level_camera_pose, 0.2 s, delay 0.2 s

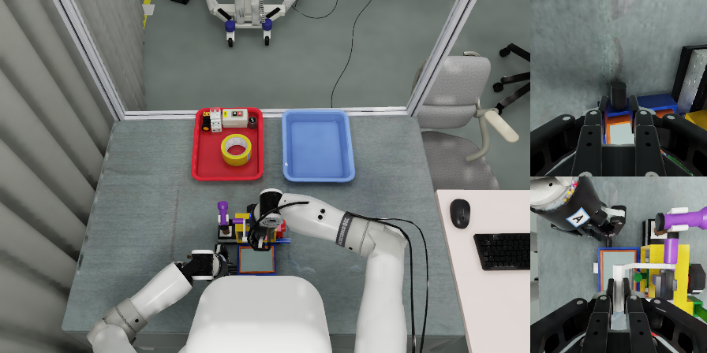R -33 1083 416, -26 97 -2, -2 2 100, 13. L -111 1243 379, 24 94 24, -2 -25 97, 25. Camera 1292, 0 87 49, 100 0 0
R492771354474597498498502600013 L472811345524594524498475597025

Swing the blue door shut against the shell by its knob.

R492771354474597498498502600000 L473815346525594524498475597024
